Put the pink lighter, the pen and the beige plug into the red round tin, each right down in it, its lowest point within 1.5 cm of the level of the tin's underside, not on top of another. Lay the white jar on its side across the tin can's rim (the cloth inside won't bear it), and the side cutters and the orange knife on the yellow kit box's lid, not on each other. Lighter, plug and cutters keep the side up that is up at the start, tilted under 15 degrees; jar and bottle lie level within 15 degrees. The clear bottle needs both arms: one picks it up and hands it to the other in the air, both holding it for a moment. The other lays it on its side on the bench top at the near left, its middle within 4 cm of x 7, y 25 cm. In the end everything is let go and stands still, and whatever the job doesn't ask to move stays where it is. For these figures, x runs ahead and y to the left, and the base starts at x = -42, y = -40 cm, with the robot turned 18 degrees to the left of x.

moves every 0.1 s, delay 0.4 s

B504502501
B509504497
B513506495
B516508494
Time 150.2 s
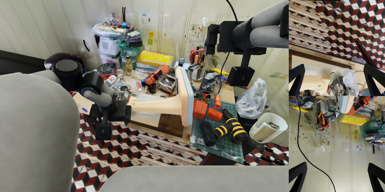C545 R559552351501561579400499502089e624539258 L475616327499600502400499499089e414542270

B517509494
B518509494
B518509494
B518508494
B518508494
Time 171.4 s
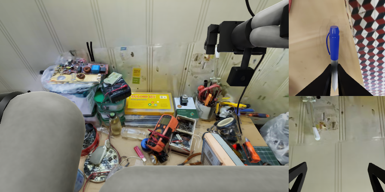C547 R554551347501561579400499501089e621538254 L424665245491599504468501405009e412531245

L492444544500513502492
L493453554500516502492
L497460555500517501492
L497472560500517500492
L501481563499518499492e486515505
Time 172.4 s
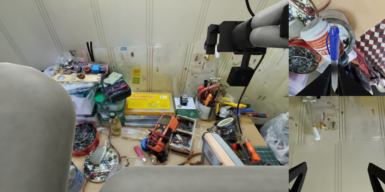C547 R554551347501561579400499501089e621538254 L420623292492599508428500431009e419505237

L507551547497517499492
L508558538498515499492
L509564529498513499492
L510560514497509498492
L511552504498505497492
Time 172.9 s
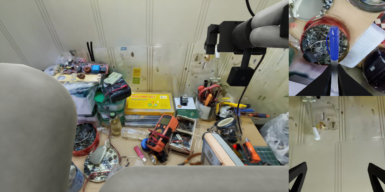C547 R554551347501561579400499501089e621538254 L420635326494599512410500456009e412528256

L508543497498503498492
L502538496
L502529495
L502525493
L502515492
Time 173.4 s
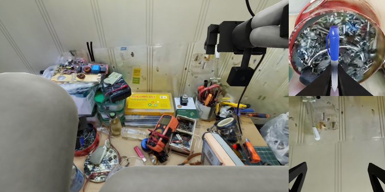C547 R554551347501561579400499501089e621538254 L421661335497599511405500467009e414553268

L502514492
L503514492499500501514
L503514492499500501514
L503514492498500501512
L501506492
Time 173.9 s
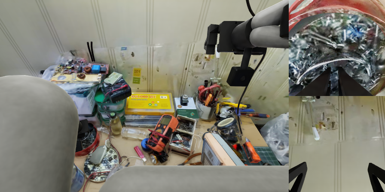C547 R554551347501561579400499501089e621538254 L421665337498599511405502468009e417559270

L497500498
L498499498
hold
hold
hold
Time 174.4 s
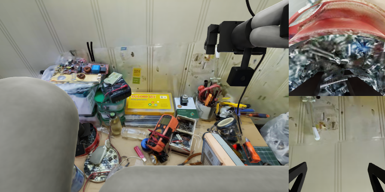C547 R554551347501561579400499501089e621538254 L423670334498599510405501468022e417560270

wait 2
L500491499
L501483499
L500471500
L498465500
L501463497501500500525
L504464495501500501525
L521469488501500501515
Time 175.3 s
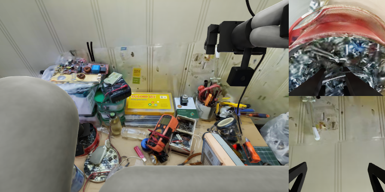C547 R554551347501561579400499501089e621538254 L423666333497600509405500469022e416557269

L536474484501499502500
L552480483500500501500
L555484488500500502500
L548492497
L539500502
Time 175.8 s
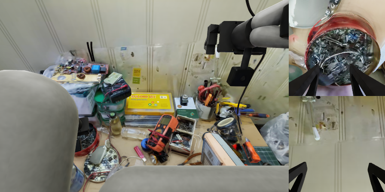C547 R554551347501561579400499501089e621538254 L431650327496600509405498470046e412544264

L525518506501500500500
L516532506
L508534505
L503527502
L502511505
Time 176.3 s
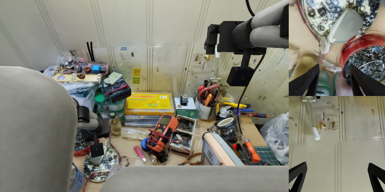C547 R554551347501561579400499501089e621538254 L452647325493599509404496471046e413544264

L502503506
L502499506
L502499505
L502499504
L502500504
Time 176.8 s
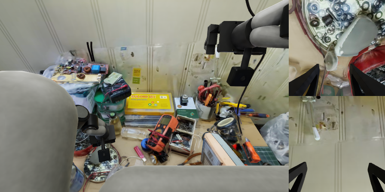C547 R554551347501561579400499501089e621538254 L453658324492599507404494472046e415552267

L501500504
L501500502
hold
hold
hold
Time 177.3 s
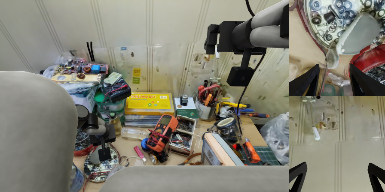C547 R554551347501561579400499501089e621538254 L453658325493599508404495471046e415552267

hold
L502507500501497501500
L503515501501495501500
L503521499500497501500
L500522499
L498514500
L500505501
